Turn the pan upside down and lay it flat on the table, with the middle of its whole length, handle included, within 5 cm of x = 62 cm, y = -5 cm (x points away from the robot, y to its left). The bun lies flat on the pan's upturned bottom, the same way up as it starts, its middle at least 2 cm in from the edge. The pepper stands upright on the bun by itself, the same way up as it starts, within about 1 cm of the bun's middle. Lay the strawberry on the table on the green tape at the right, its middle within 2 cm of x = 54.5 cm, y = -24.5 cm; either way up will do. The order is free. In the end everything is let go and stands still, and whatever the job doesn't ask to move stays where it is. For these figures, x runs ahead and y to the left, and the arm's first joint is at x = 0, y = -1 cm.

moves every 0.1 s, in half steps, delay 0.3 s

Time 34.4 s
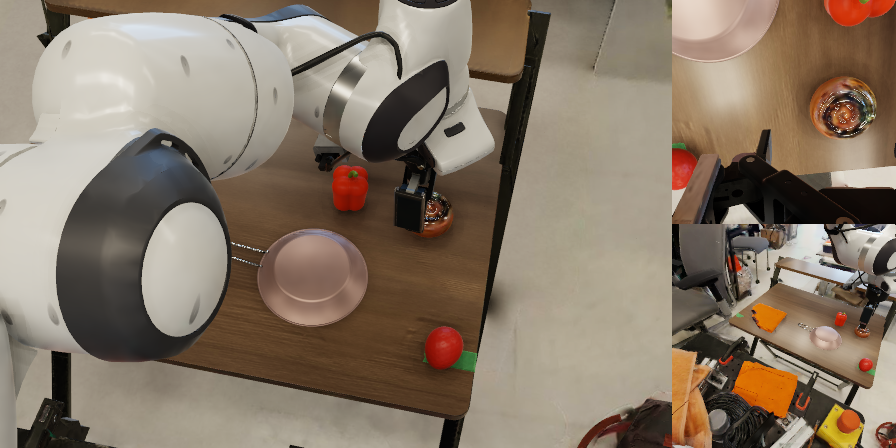C558 R528729400508600499531498595088e460609314

R514502499492504493500
R511492497492504493500
R509490496492504493500
R507492495492504493500
R506494494494506494500
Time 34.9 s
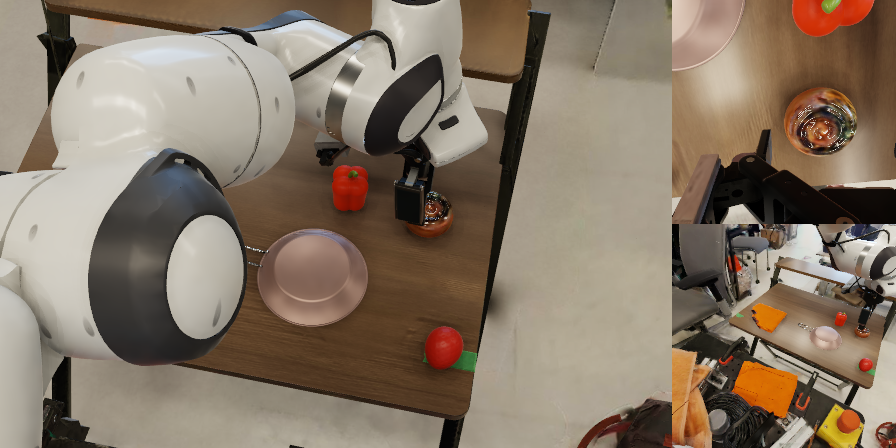C558 R529735404510599498530498595088e461618316

R505496491494506494500
R505496491494506494500
R505496491492504493500
R505496491492504493500
R505496491492504493500
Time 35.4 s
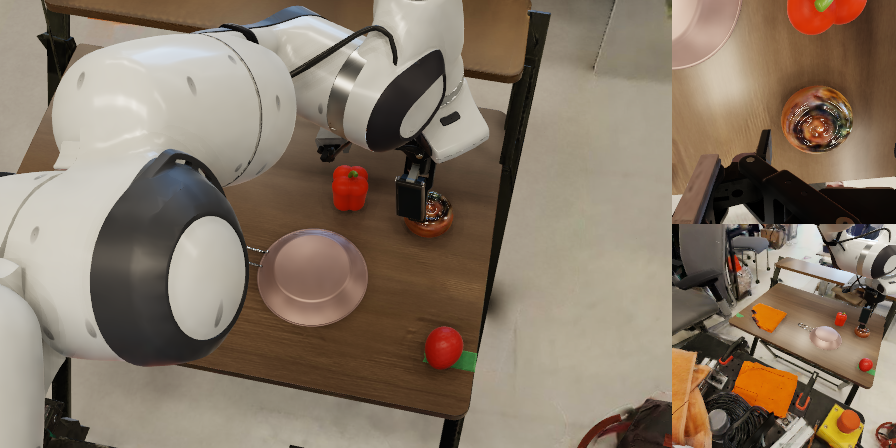C558 R529734405511599498531498595088e461618316

R505496491494504494500
R505496491494504494500
R504496493494504494500
R504496493494504494500
R503496495494504494500
R503498495496502495500
R501498494496502495500
R501498494496502495500
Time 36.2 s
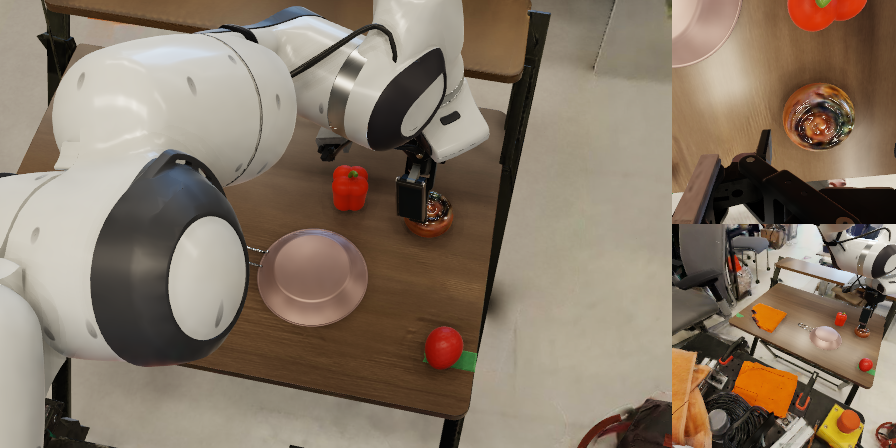C558 R530734405511599497532499595088e462619316

R501498494496502495500
R501496494496502495500
R501496494496502495500
R503496495496502495500
R503496495496502495500
R503516495496502495500
R505534496496502495500
R509552496496502495500
R511562497
R512556502
R510546506
R508526511
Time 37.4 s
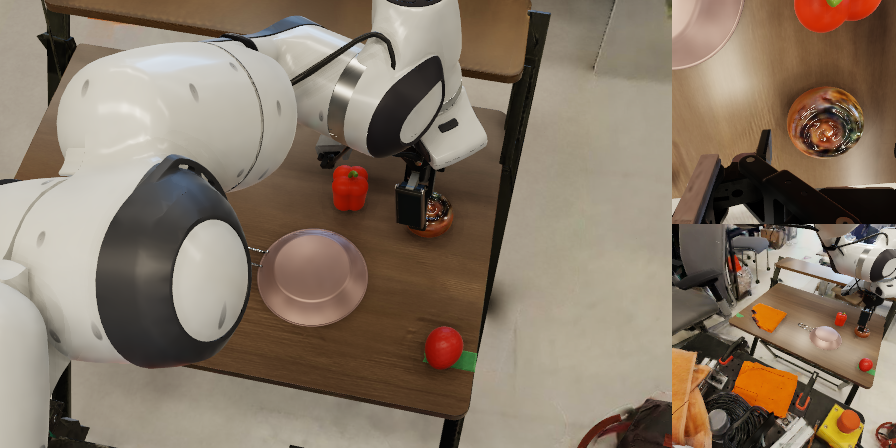C558 R530738403511599496531501595088e462621317

R504512514
R502502513504502497460
R500498512503504499460
R500500509503504499460
R498500508503504499460
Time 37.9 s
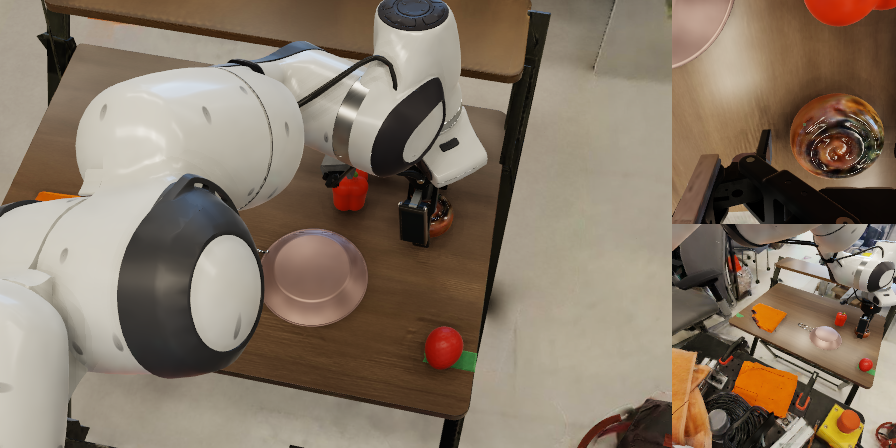C558 R531745402513599494531502595087e463627317

R497502505503502499460
R495504504503502499460
R495504504503502499460
R495502504503502499460
R495502504
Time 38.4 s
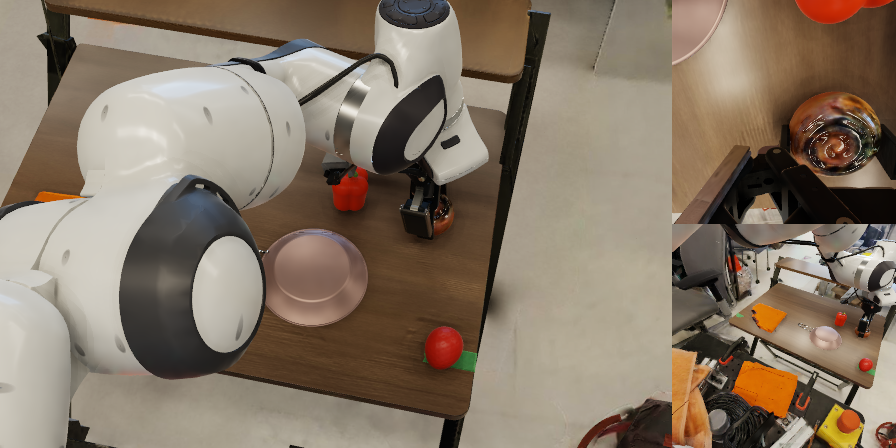C558 R532745403513599495531501595062e463627317

R495502504
R495502504
R495502504
R495484502
R494464499
R477428485
R458394472
R418386443
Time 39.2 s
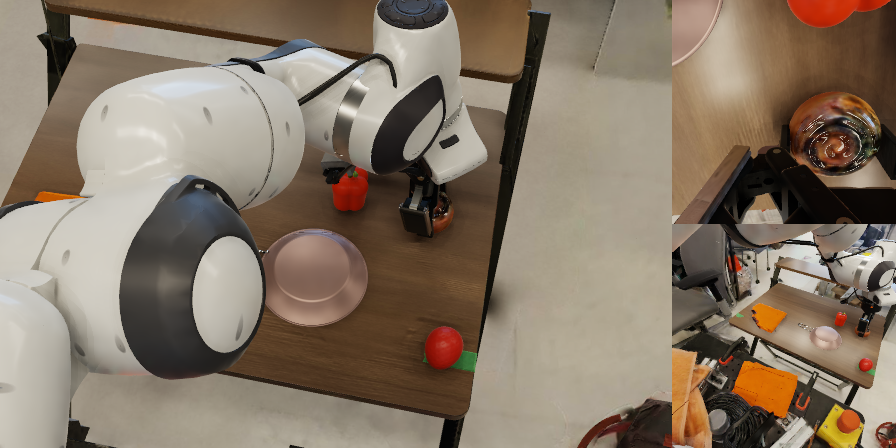C558 R532745404513599496532500595062e463626317

R386390413
R357422386493500501490
R345450368493502501490
R349478363494502499490
R364492367
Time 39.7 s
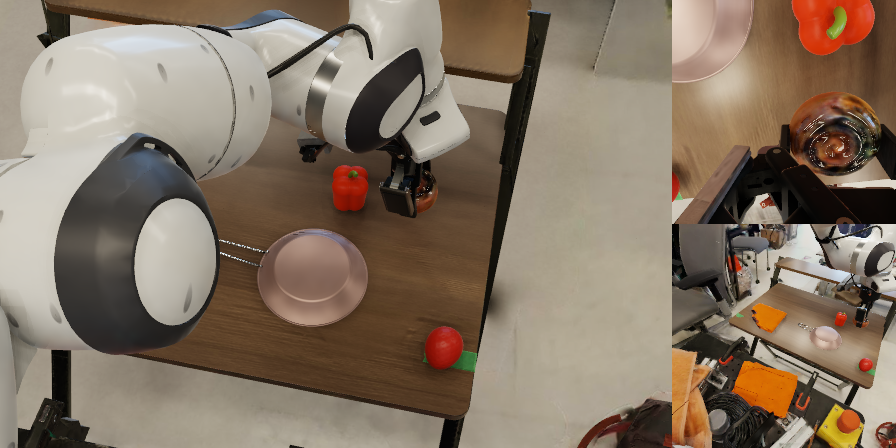C558 R523732403513599498532498595062e456613316

R395506384
R421514403
R459514434
R486514460
R498508483
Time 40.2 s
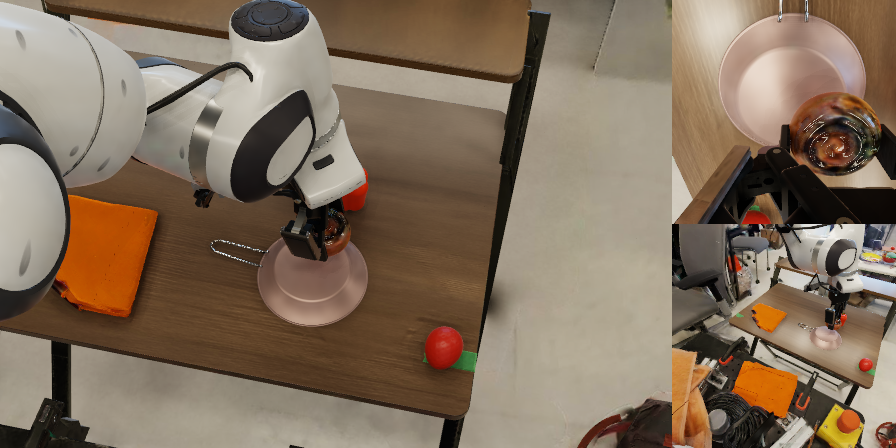C558 R497732387513599496531500595062e440596310

R505506498
R508508507
R510512510
R510510510
R509506512
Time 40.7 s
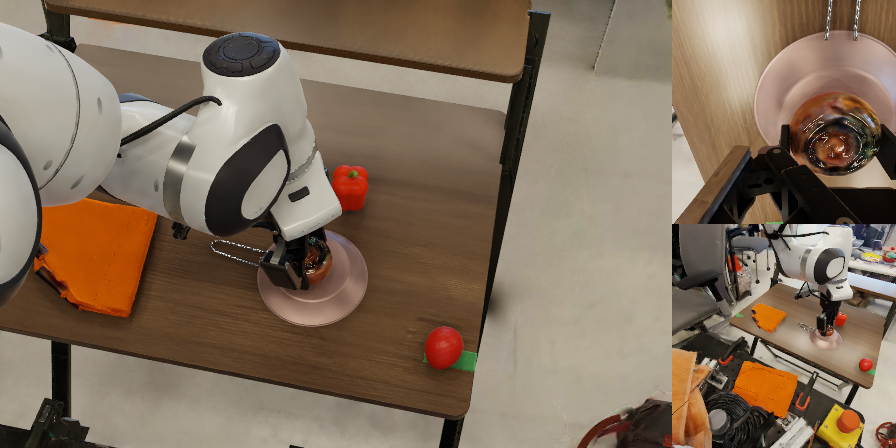C558 R493736381514599495531501595062e437595309

R508502511
R506500510
R507498508
R507498508
R506498506
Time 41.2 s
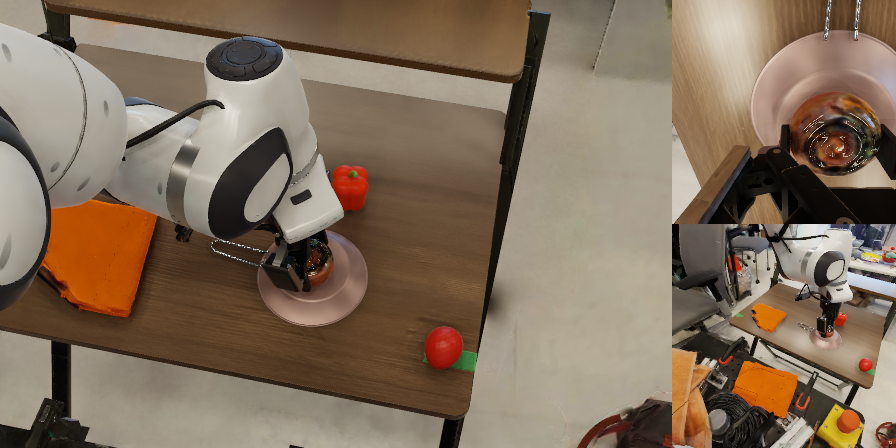C558 R494738381514599495531501595062e438596310

R504498505
hold
hold
hold
hold
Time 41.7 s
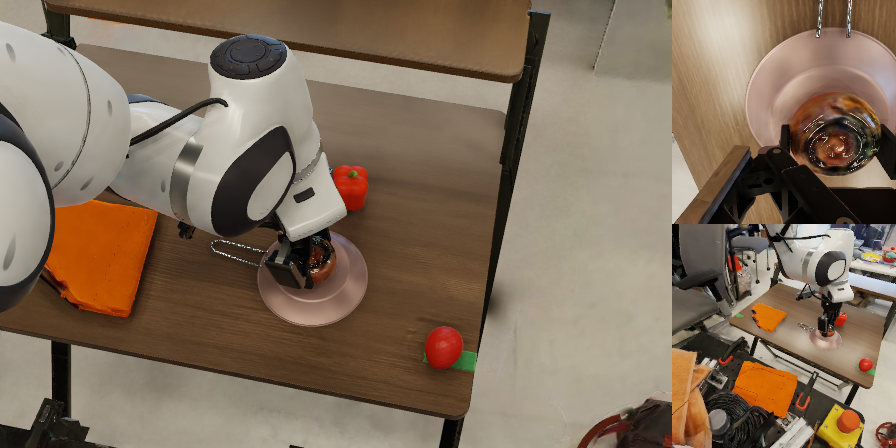C558 R494737382514599495532500595062e438596310

R500500500499500502526
R500500500499500502526
R501498498499500502526
R499498497499500502519
R498474499499500502509
R499452502
R510414526500490504500
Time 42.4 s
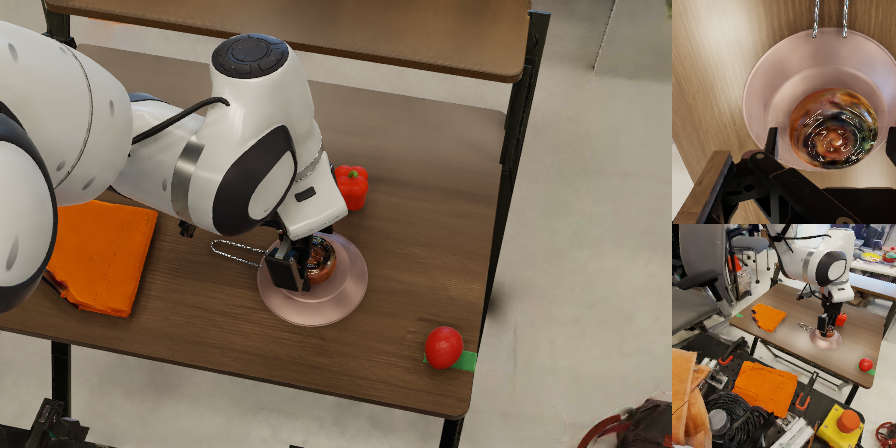C558 R495737382514599496533500595088e439596310

R519380547500484509500
R538390583500470516488
R553414610500460521488
R559458611498458520490
R558498606497460517500
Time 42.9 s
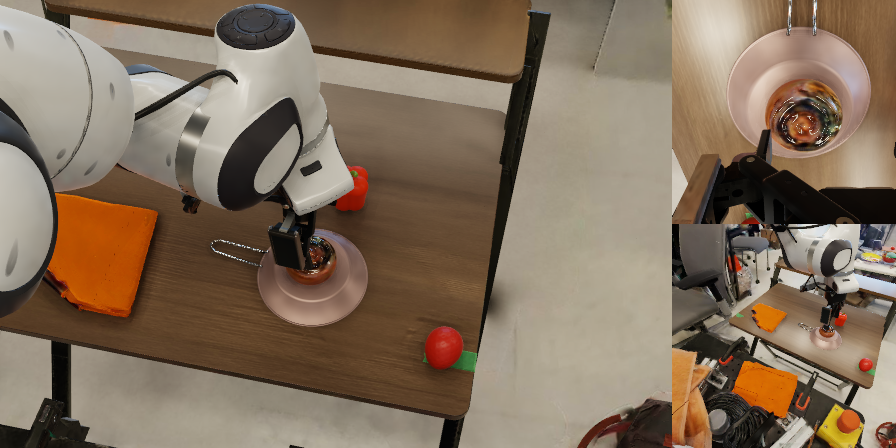C558 R496729389512599498530498595087e441595309

R542534581496468511500
R524556559496476507500
R507550536496482503500
R496534519495488502500
R492514510495490502500
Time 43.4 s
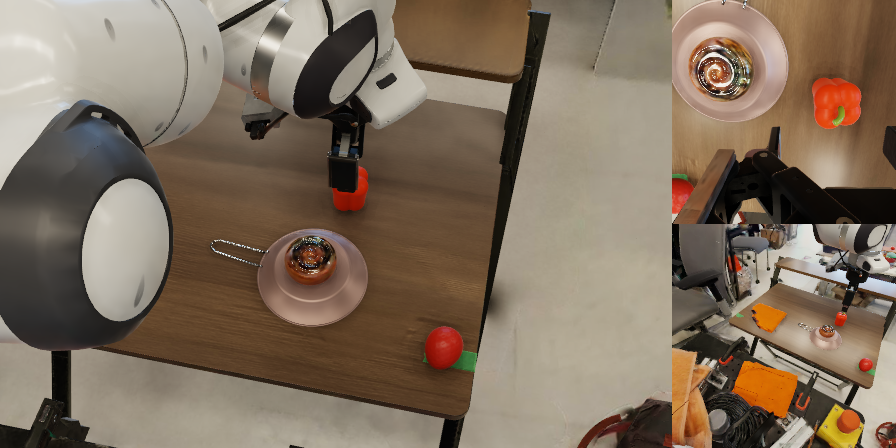C558 R506720406501600502512498599076e453600311

R491502504496492503500
R494496499496492503500
R496498495496494503500
R495500493496494503500
R495500493496494503500
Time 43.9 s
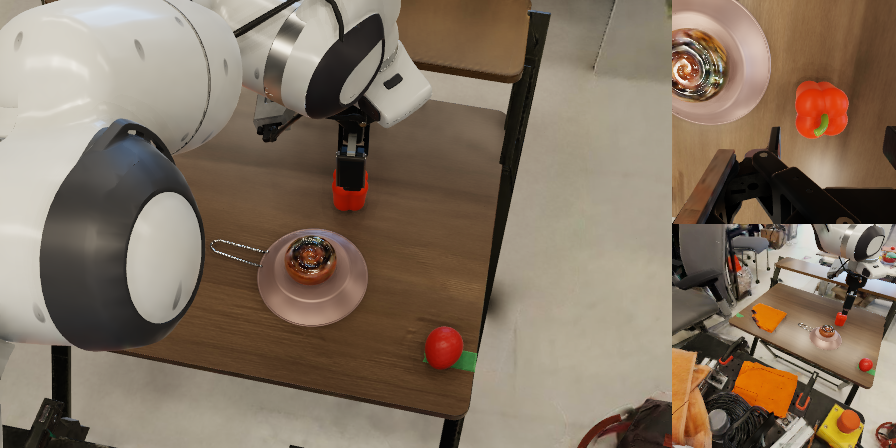C558 R507726410501600501508499600076e456608314

R495502493496494503500
R495502493496494503500
R495502493496494503500
R494502494496494503500
R492502493496494503500
R494500494497494501500
R496500495497494501500
R496500495
R496500495
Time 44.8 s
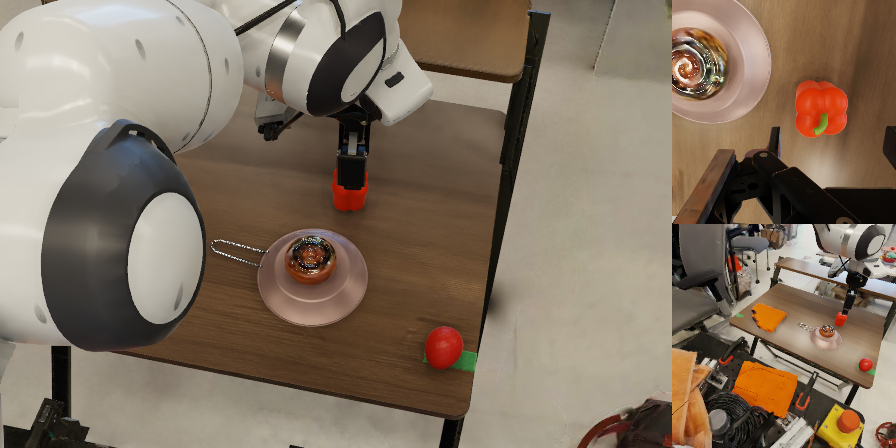C558 R507725410500600501508499600076e456608314

R496500495
R496500495
R496500495
hold
hold
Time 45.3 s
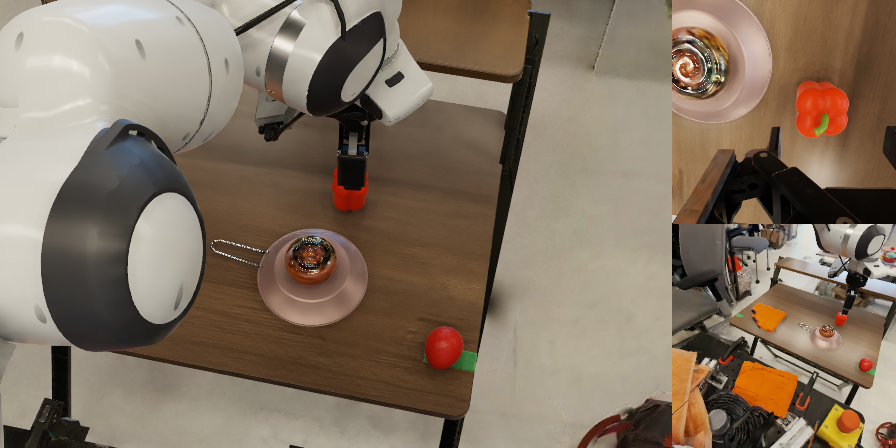C558 R506725410500600500506500600076e456608314

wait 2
R499522502
R501544507500498500500
R501568507
R503584511
R507576513
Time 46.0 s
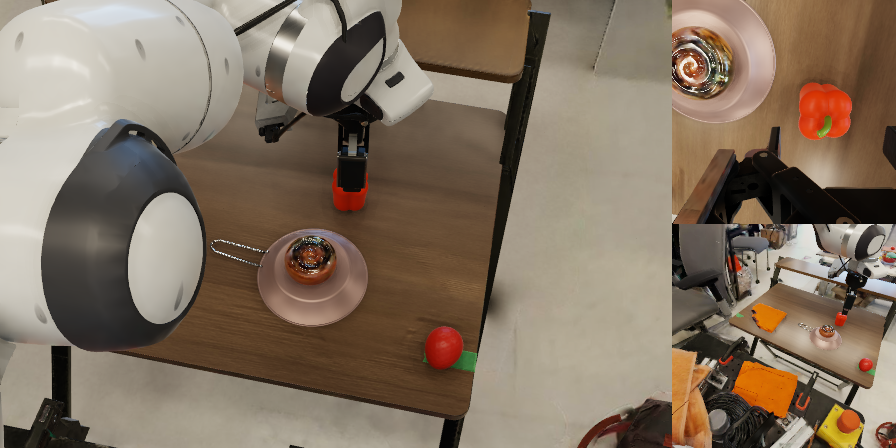C558 R506726410500600500505500600076e456608314

R510560515
R512536516
R509516517
R507504516505500498460
R506500515505500498460
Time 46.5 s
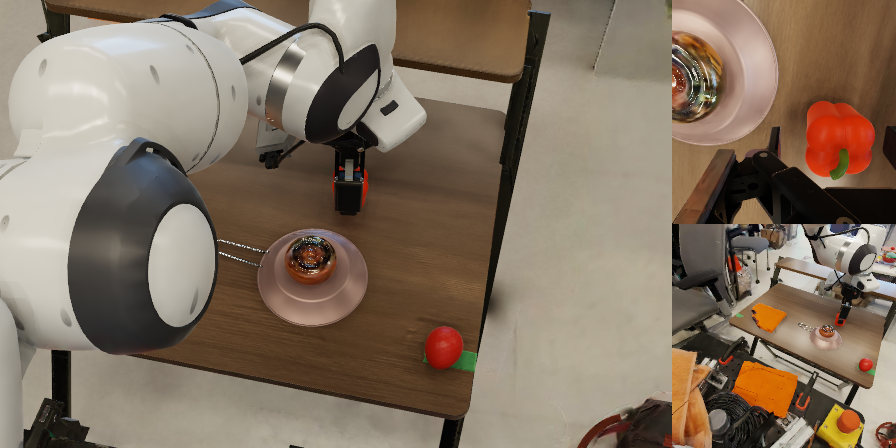C558 R505739409499600497504503600076e456616317

R505500512504500500460
R507502508504500500460
R505504507504500500460
R506504506504500500460
R504504505504500500460
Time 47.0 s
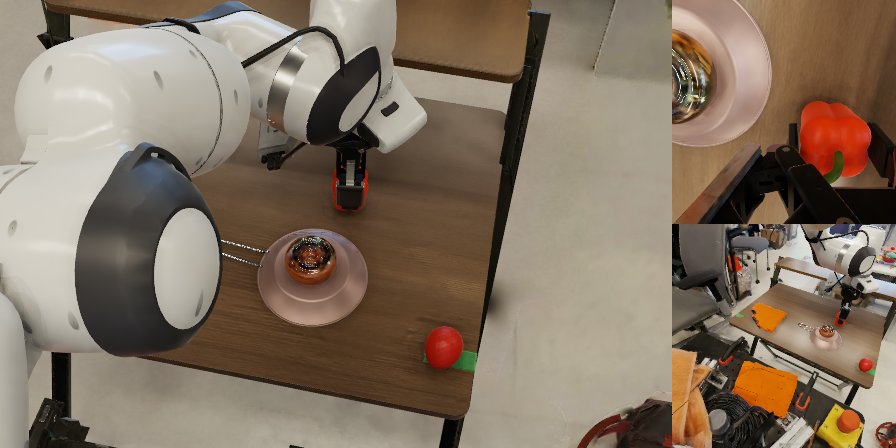C558 R506739410500600498504502600048e457618317

R504504505504500500460
R504504505504500500460
R504504505
R504504505
R504504505
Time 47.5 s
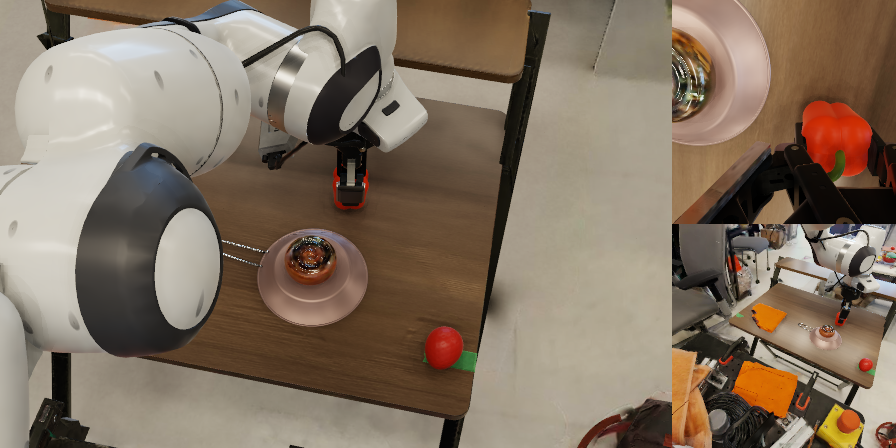C558 R506739410500600498503502600042e457618317

R503504502
R501484498
R497464496
R491422483
R485380469
R467366424
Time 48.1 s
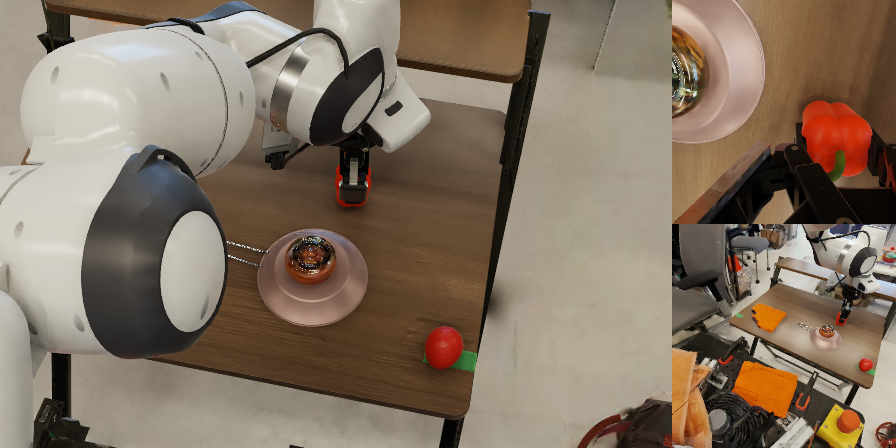C558 R507739411500600500503500600042e457616317

R448368379
R431406340494500499490
R421444316494500499490
R427482322494500499490
R438504337495500497490
